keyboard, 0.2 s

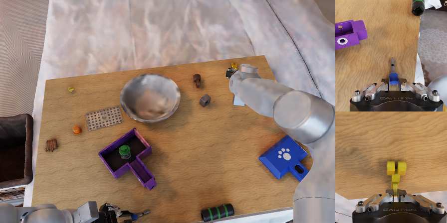R 287 871 748, 12 65 75, -99 0 16, 9. L -110 891 161, 60 77 21, 34 -1 -94, 17. Camera 977, 0 85 53, 100 0 0

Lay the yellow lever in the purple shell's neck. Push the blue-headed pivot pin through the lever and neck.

R> x9 L> d1 x13
